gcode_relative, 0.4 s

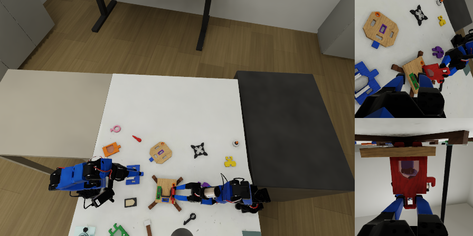R -14 -26 91, -2 100 2, -100 -2 2, 19. L 41 126 146, 18 -71 -68, -38 -69 62, 23. Camera -90 -19 824, 47 2 -88, 8 -100 2

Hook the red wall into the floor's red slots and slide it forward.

T1 G91 G1 X1.4 Y-0.3 Z0.3 A-0.6 B0.0 C-0.5 S0.0
T2 G91 G1 X0.0 Y0.0 Z0.0 A0.0 B0.0 C0.0 S24.0
